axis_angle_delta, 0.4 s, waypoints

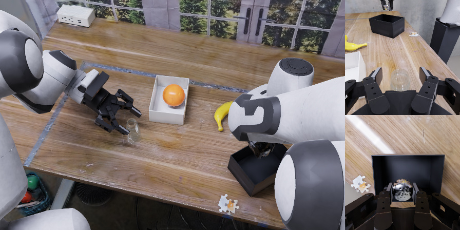R 450 -190 136, -1 -1 -100, 70 -71 0, 31. L 478 212 96, -21 -89 -42, -97 23 -1, 64. Camera -115 -61 1003, 58 14 -80, 23 -97 0

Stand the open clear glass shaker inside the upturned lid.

right position: 0.9 -0.6 -0.8; rotation: 0.45 -0.30 0.84 1.0; gripper: 1.6
left position: -0.1 0.0 0.0; rotation: 0.97 0.17 -0.16 0.3; gripper: 6.4
